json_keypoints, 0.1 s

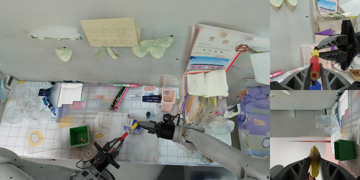R 366 -24 183, 22 97 -3, -1 -3 -100, 15. L 292 44 190, 77 -64 -2, -64 -77 -1, 14. Camera 66 -32 1227, 41 2 -91, 4 -100 -1
{"right": {"points": [339.0, -141.0, 186.9, 366.0, -23.6, 200.7, 365.8, -24.7, 165.6]}, "left": {"points": [200.2, 121.5, 192.1, 281.3, 31.5, 189.7, 302.9, 57.2, 190.2]}}

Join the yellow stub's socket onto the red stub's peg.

{"right": {"points": [343.0, -142.1, 189.5, 369.5, -24.9, 196.8, 369.4, -25.3, 176.8]}, "left": {"points": [203.4, 119.2, 192.7, 288.8, 34.3, 190.9, 301.6, 49.6, 191.3]}}
